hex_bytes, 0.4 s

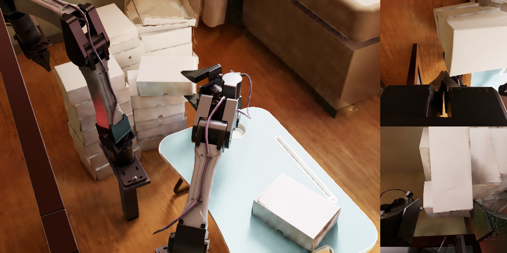R -11 988 1229, -59 5 81, 7 100 -1, 86. L -421 866 1161, 10 96 26, 87 -22 45, 0. Camera 1341, 0 69 72, 100 0 0

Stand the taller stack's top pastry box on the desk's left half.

80781480A809803808100800800800800800800FFF
